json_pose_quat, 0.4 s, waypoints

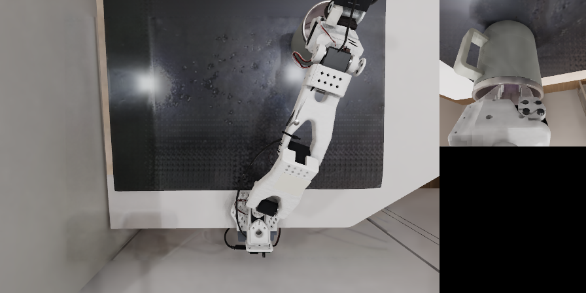R 340 -121 83, 58 -20 -79, 35 94 2, 21. Camera 163 30 553, -8 9 -99, -3 -100 -8
{"arm": {"position": [0.340, -0.121, 0.083], "rotation": [0.319, 0.170, 0.931, -0.047], "gripper": 0.021}}

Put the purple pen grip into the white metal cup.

{"arm": {"position": [0.330, -0.121, 0.153], "rotation": [0.359, 0.168, 0.917, -0.055], "gripper": 0.032}}
